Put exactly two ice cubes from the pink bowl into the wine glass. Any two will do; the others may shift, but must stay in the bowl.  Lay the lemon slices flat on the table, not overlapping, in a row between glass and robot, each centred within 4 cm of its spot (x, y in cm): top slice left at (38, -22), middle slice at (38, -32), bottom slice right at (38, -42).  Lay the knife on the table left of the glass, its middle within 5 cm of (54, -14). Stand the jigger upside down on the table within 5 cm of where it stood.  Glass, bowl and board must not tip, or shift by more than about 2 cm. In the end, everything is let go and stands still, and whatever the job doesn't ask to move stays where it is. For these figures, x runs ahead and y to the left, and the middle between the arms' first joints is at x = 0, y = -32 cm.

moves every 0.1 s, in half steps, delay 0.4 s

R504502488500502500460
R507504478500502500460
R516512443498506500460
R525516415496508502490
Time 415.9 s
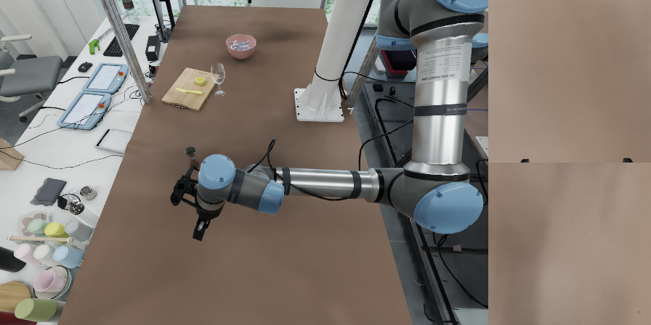C555 R507699724503600509482492598088 L473689323479598499528507596088

R537524376494514502469
R546530346492516504485
R553534324492518504500
R558536309492520504500
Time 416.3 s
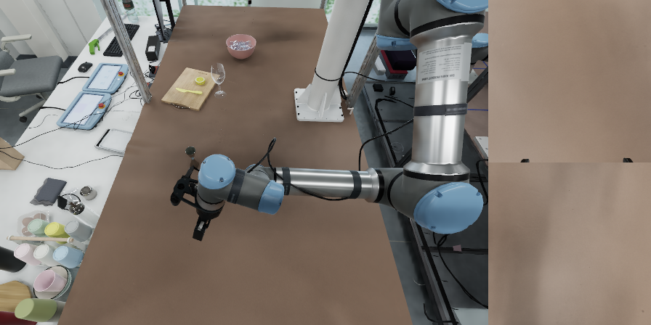C555 R508699722503600509483492598079 L473689323479598499528507596088

R560536303492522502500
R562538301492522502500
R556534316492520502500
R553532330492518502500
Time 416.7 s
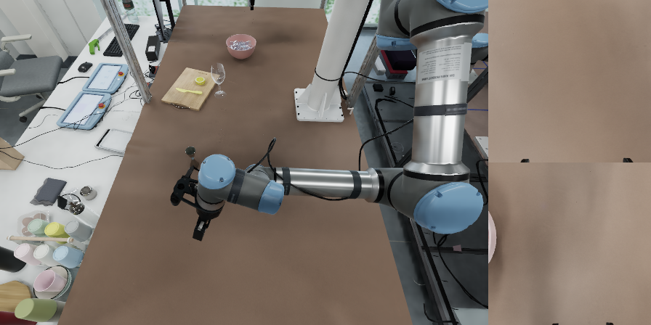C555 R513703704502600506490494599048 L473689323479598499528507596088

R542524364492514502500
R534518395494512502500
R521512431496508502500
R512506459
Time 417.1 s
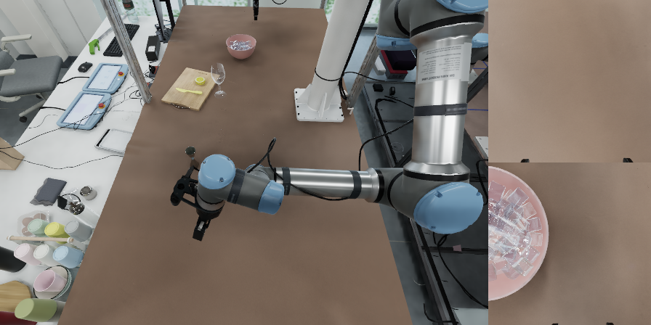C555 R520708681501600503498497600048 L473689323479598499528507596088

R507504478
R504500490
R502500496
hold
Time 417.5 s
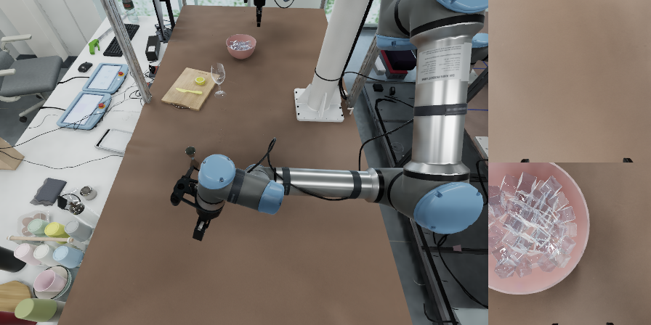C555 R524710668500600500504500600048 L473689323479598499528507596088

hold
hold
R495504486500500500485
R491510472500500500485
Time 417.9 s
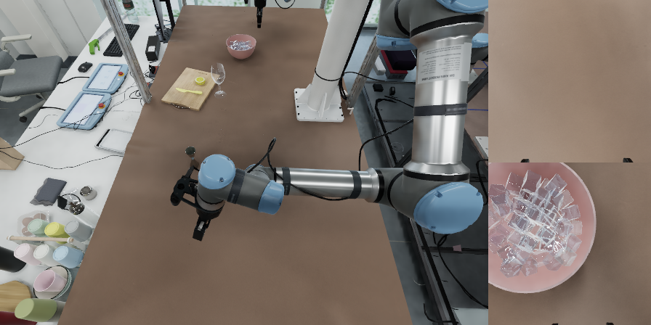C555 R524711666500600500505500600048 L473689323479598499528507596088

R479524439500500500485
R470536409
R470538409500500500493
R472536415
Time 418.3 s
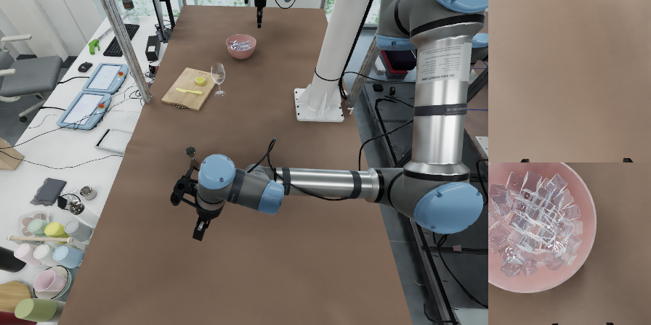C555 R525711665500600500505500600048 L473689323479598499528507596088

R480526441
R486516463
R493510480
R496506490
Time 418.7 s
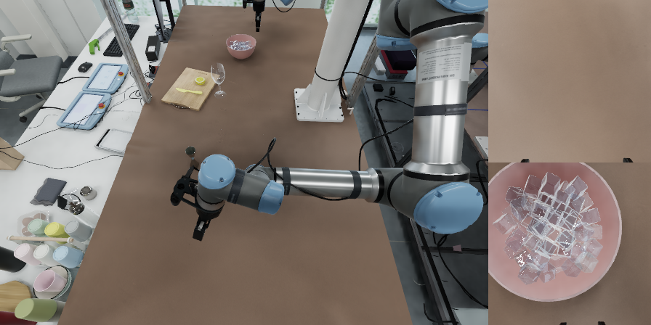C555 R522713658500600500505500600033 L473689323479598499528507596088

R498504496
hold
hold
hold
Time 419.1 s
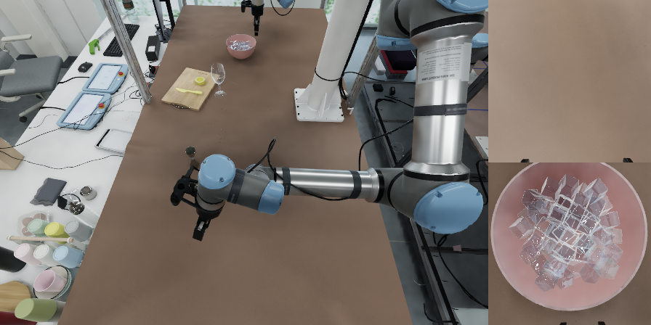C555 R520716651500600500504500600033 L473689323479598499528507596088

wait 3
R494500498500506502500
R488500496500514502500
R472500493500534506500
R455500488500552510500
R437498485503572516500
R425498481503586520500
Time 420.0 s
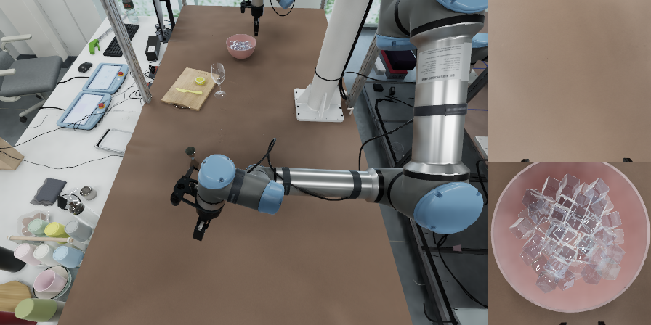C555 R520717650500600500505500600033 L473689323479598499528507596088

R417498479503596522500
R413500480503602522500
R415508479503598522500
R417516481501594520500
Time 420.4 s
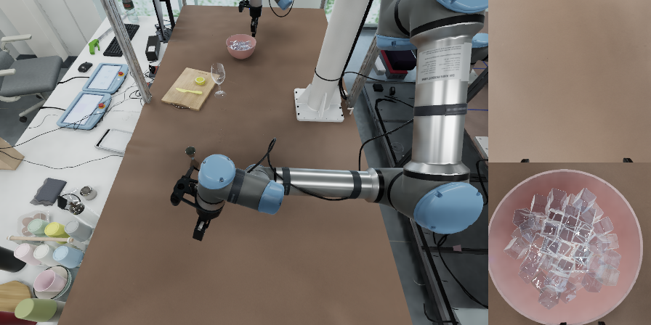C555 R515717649496600501524500597033 L473689323479598499528507596088

R431540489501576516500
R442562494500558512500
R460566500500536508500
R472564501500522504500
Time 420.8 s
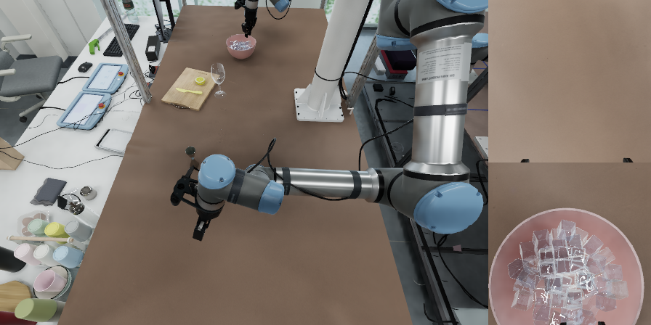C555 R505717647488599505561503579033 L473689323479598499528507596088

R482556503500510502500
R488548502
R490542502
R492538502
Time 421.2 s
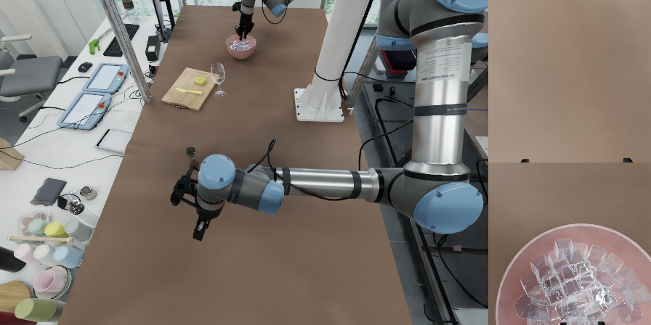C555 R497723646485598509579506561033 L473689323479598499528507596088

R496528500
R498518500
R498510500
R500504500
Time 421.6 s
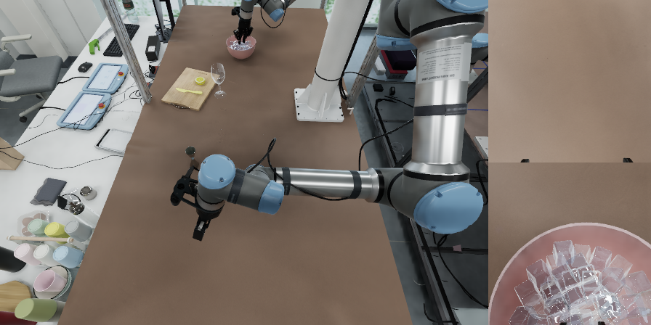C555 R496729646485598510581507558033 L473689323479598499528507596088

hold
hold
hold
R500500500500500500467
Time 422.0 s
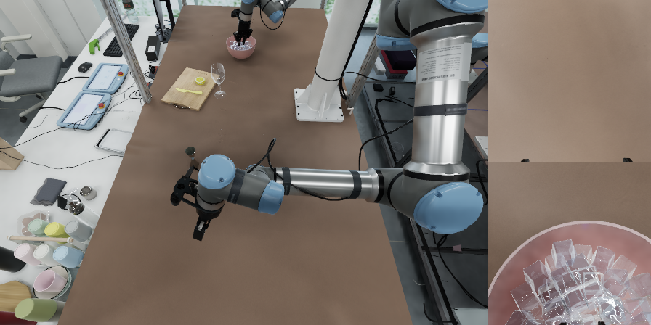C555 R495732646485598510581507558033 L473689323479598499528507596088

R500500500500500500467
R500500500500500500467
hold
R500486500500500500476
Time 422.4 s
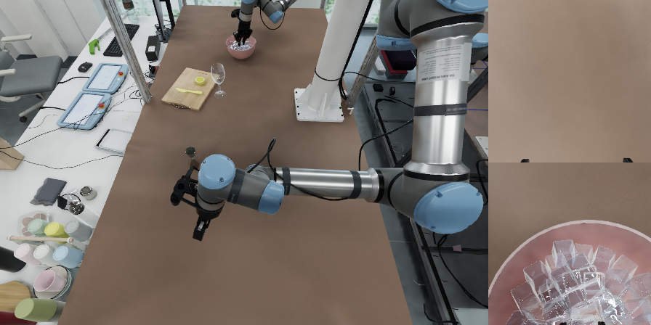C555 R495732646485598510581507558033 L473689323479598499528507596088

R500474500500500500477
R500446500500500500477
R498422500500500500477
R493390478
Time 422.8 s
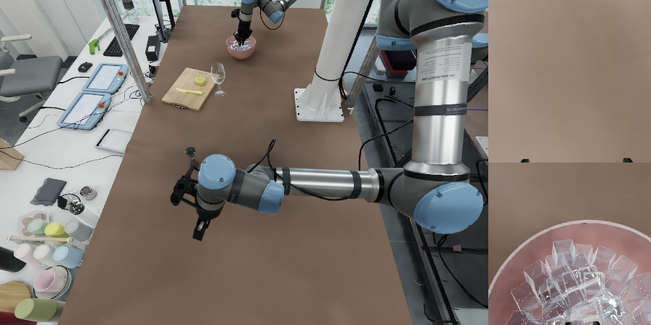C555 R495732646485598510581507558023 L473689323479598499528507596088

R486366459498500498490
R474362413496500494490
R463366375492500490490
R454376344491500486490
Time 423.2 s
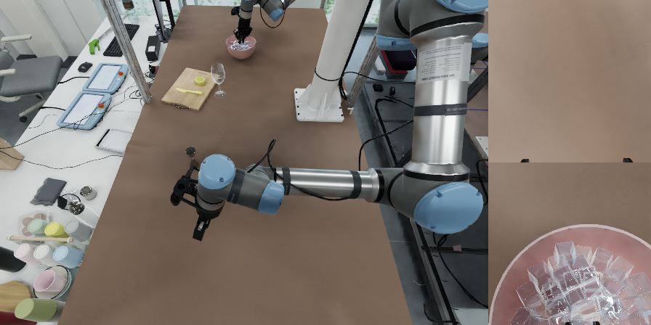C555 R495727646485598510581507558023 L473689323479598499528507596088

R449386324489500486490
R444394312489500484490
R442398304489500484490
R440410300491500486490
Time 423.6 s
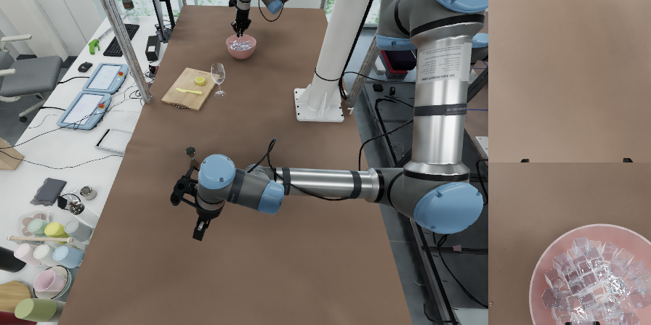C555 R492712638487599509581506558023 L473689323479598499528507596088

R440416296491500486490
R437428292494500488490
R437438288494500490490
R439452284496500492490
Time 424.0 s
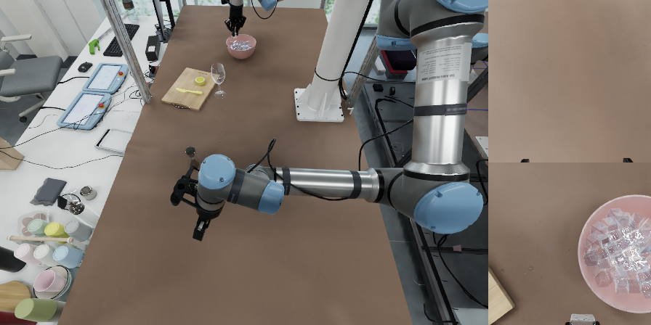C555 R486699616493600505582503558023 L473689323479598499528507596088

R439462282496500494490
R439474284
R439482286
R446498310
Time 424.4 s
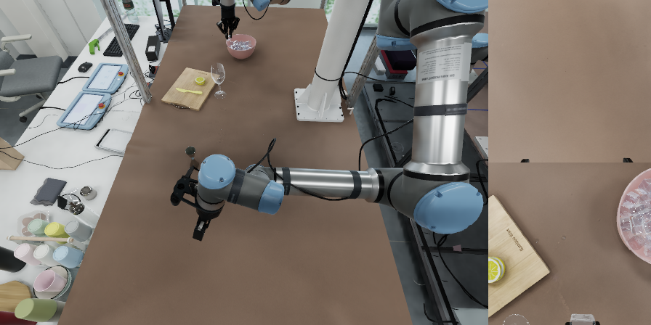C555 R478691591498600502582501558023 L473689323479598499528507596088

R451510334
R465526379
R477536419
R488530452
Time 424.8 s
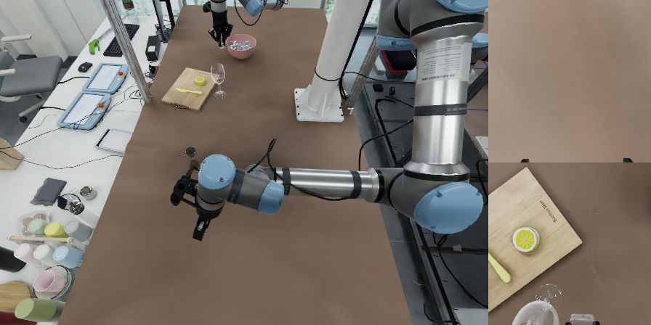C555 R471688566500600500582500558023 L473689323479598499528507596088

R493522474
R497512486
R500506492
R500502494
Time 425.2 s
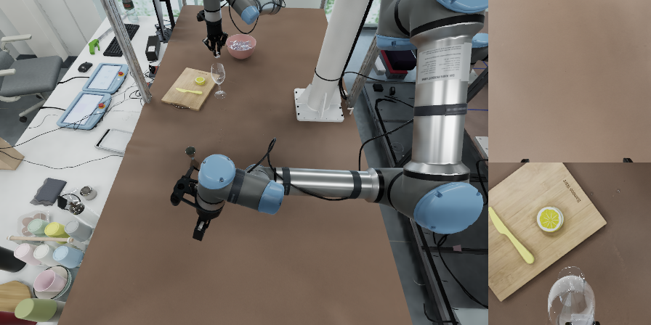C555 R466690550500600500582500558023 L473689323479598499528507596088

hold
hold
hold
hold
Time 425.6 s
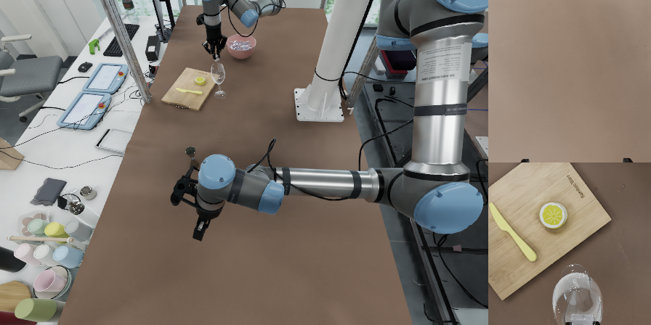C555 R465692548500600500582500558023 L473689323479598499528507596088

hold
hold
hold
R500510502
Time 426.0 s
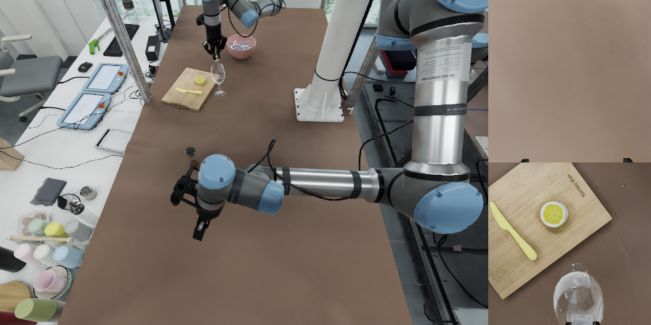C555 R465692547500600500582500558023 L473689323479598499528507596088

R500522502
R500542500
R502560502
R502562504
R502558504
R502544504
R500530504
R500518504
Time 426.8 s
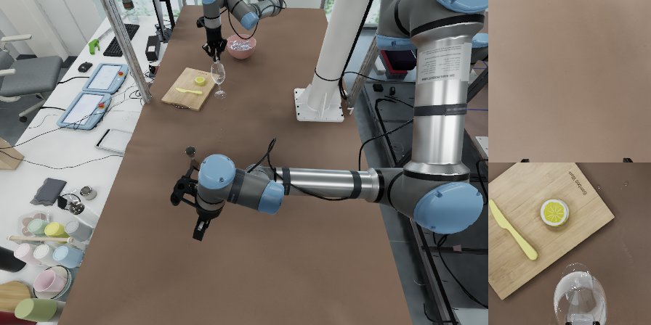C555 R465696547500600500582500558023 L473689323479598499528507596088

R500510504
R500506504
R500506504
R500504504
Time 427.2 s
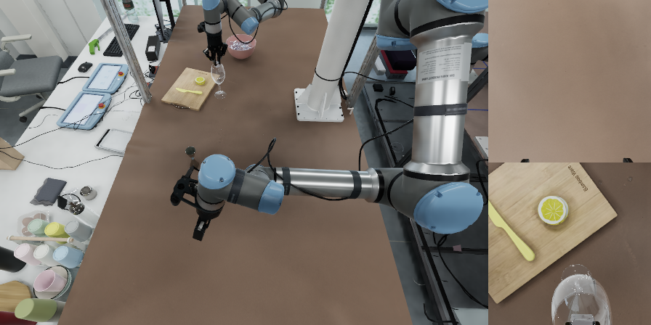C555 R465701547500600500582500558023 L473689323479598499528507596088

R500504502
hold
hold
hold
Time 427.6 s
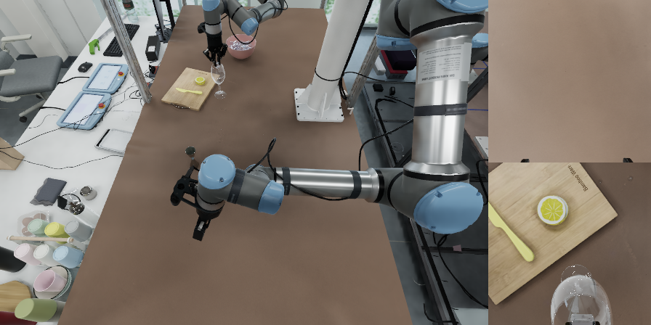C555 R465702547500600500582500558023 L473689323479598499528507596088

R500498500500500500514
R500498500500500500510
R500498500500500500510
R500498500500500500510
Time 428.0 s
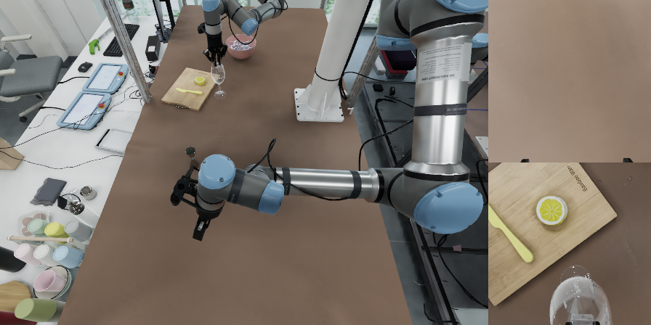C555 R465702547500600500582500558023 L473689323479598499528507596088

R500484500500500500510
R500472502
R511454520
R520440537
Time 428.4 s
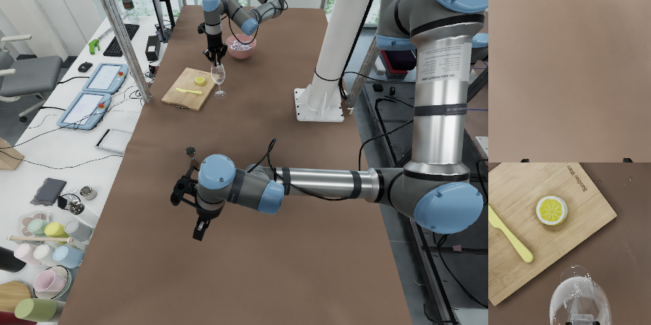C555 R465702547500600500582500558029 L473689323479598499528507596088

R543450578
R565468619500498500500
R582488653500494500500
R595502674500490500500
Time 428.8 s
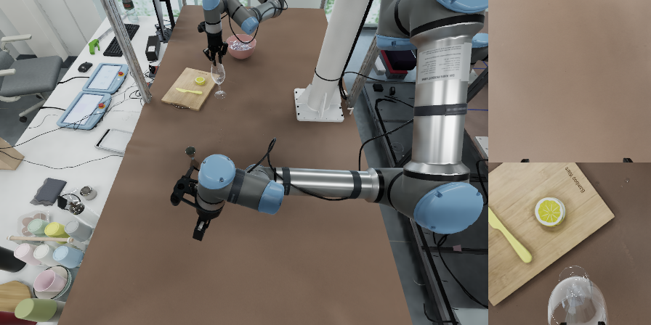C555 R466700548501600500582499558033 L473689323479598499528507596088

R602516686500484500500
R606524692500478500500
R606536694498472500500
R606542694498466500500
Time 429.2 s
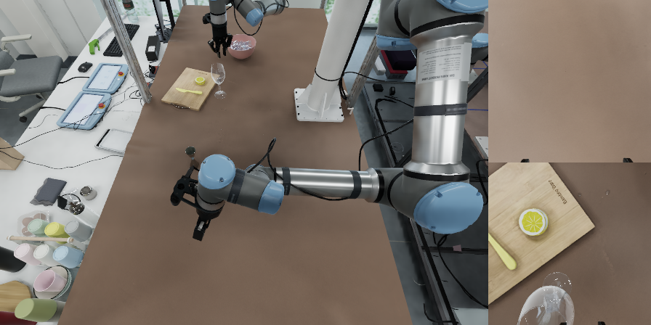C555 R473696560501600500581499558033 L473689323479598499528507596088

R606550692498462502500
R606554692500458502500
R606558690500456502500
R606560690500454500500
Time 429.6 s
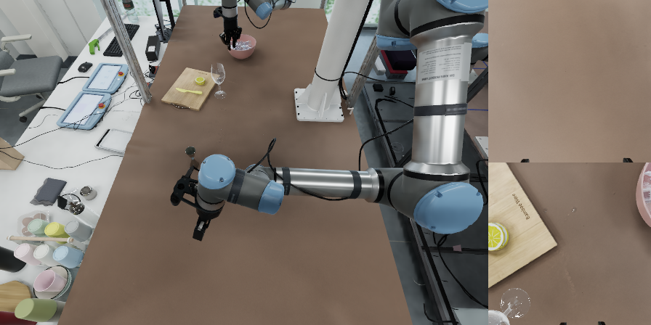C555 R485699583501600500576499565033 L473689323479598499528507596088

R601556676500456500500
R595552662500458500500
R575540629498468500500
R558532600498474500500
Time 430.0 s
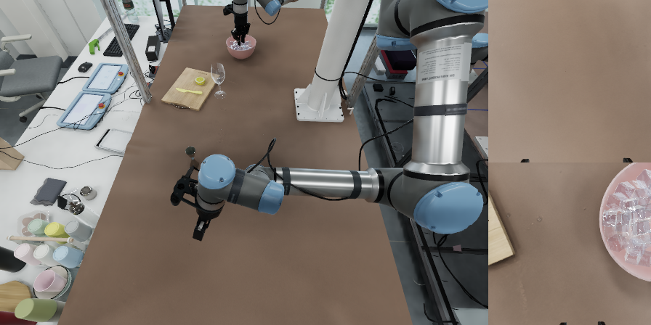C555 R498706606500600500564500577033 L473689323479598499528507596088

R537520565498484500500
R522510537500490500500
R513504517
R506500508
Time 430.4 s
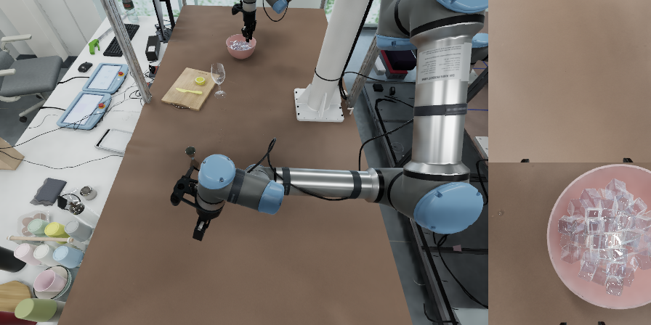C555 R509713626500600500550500586033 L473689323479598499528507596088

hold
hold
hold
hold
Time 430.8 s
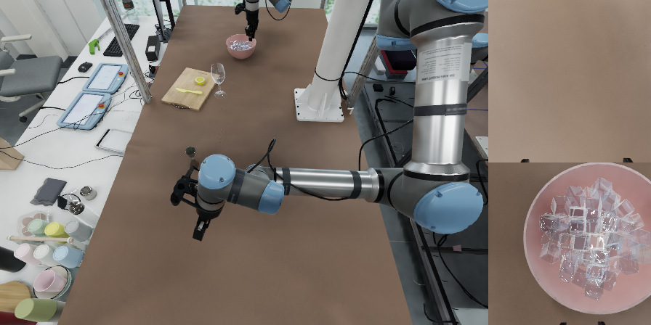C555 R512715632500600500546500589033 L473689323479598499528507596088

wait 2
R490502510500500502500
R481504521502500504500
R454510552504500512500
R429518583509502516500
R406524610511502522500
R391530629513502525500
R401552616513502523500
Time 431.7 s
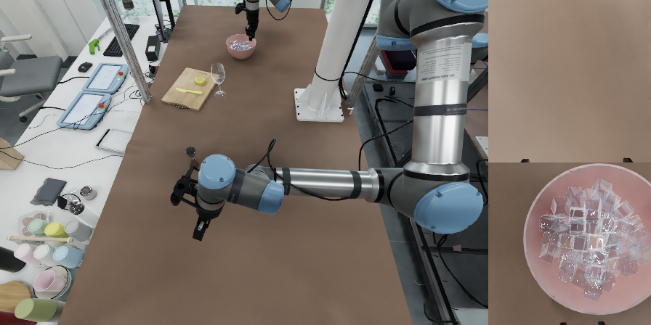C555 R512715633499600500545500589033 L473689323479598499528507596088

R414574600511502518500
R439580569506502512500
R460578546504502506500
R473568527
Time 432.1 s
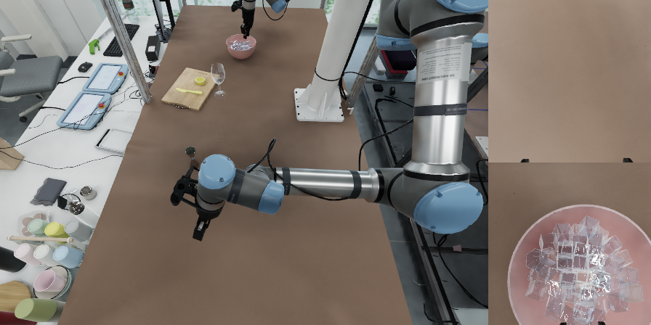C555 R502717644491600504545500589033 L473689323479598499528507596088

R485558515
R488550508
R492542506
R494530504
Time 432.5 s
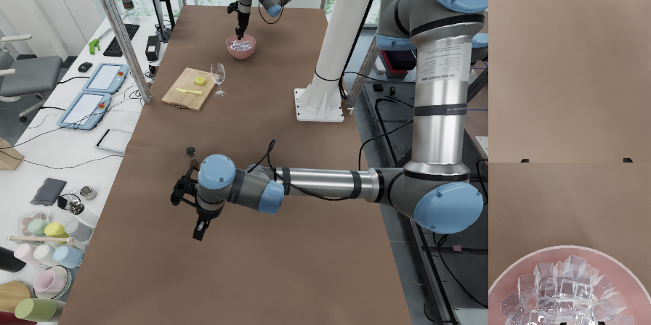C555 R494726654485599508546500589033 L473689323479598499528507596088

R496520502
R498512502
R498508502
R498504502
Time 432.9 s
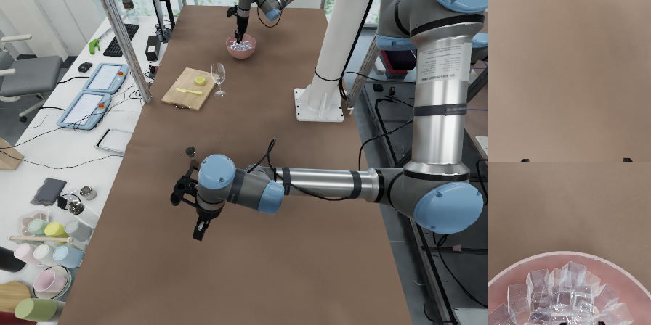C555 R492732655485599508546500589033 L473689323479598499528507596088

hold
hold
hold
hold
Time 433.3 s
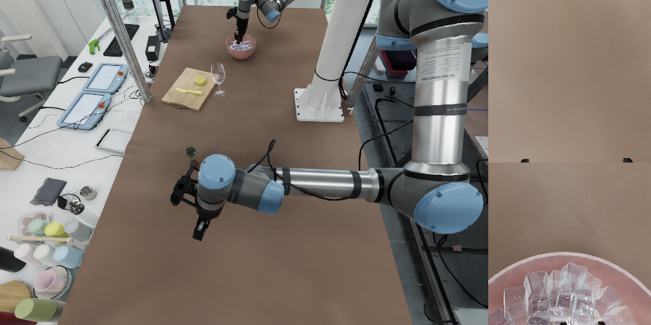C555 R492734655485599508546500589033 L473689323479598499528507596088

R500498500500500500467
R500498500500500500467
R500498500500500502467
hold
R500486498500500502476
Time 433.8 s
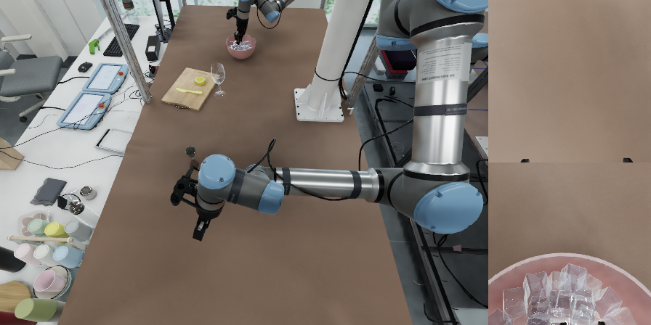C555 R492734655485599508546500589033 L473689323479598499528507596088

R500474500500500500478
R502450498500500500478
R500428500500500500478
R497398480498500498490
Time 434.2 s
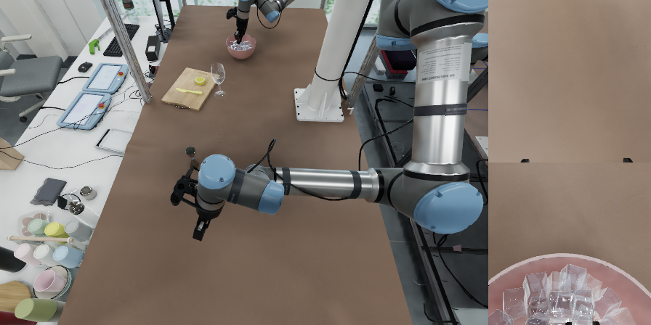C555 R491734655485599508546500589022 L473689323479598499528507596088

R490374462
R481372419496500492490
R469376379496500490490
R462390345494500488490
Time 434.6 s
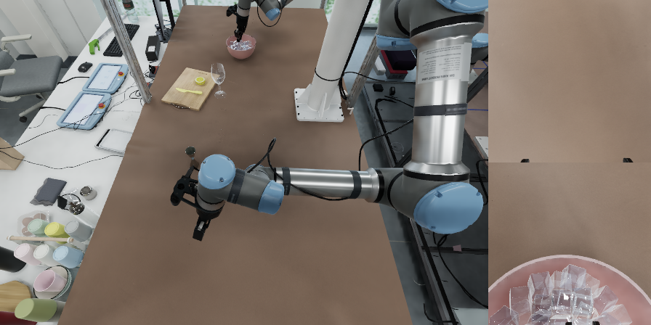C555 R491729655485598508546500589022 L473689323479598499528507596088

R457400324493500486490
R454406312493500486490
R452412304493500486490
R452418300493500486490
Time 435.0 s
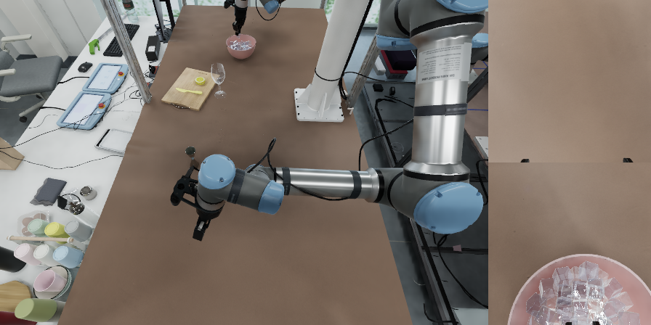C555 R490716649486599507546500589022 L473689323479598499528507596088

R452426296493500486490
R451436294494500488490
R449442290494500488490
R449454288496500490490
